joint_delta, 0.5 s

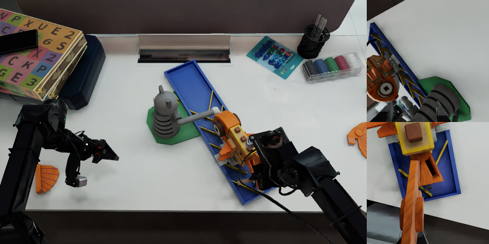R joints 29 76 75 -72 5 13, 250 -188 179, 27 7 -96, 25 -97 0, 4. L joints 5 99 87 -83 41 -152, 308 212 167, -3 -66 -75, 34 70 -63, 36. Camera 5 1 938, 47 2 -88, 0 -100 -2

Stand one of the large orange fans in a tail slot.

R499507494499504502496 L500500500500500500501
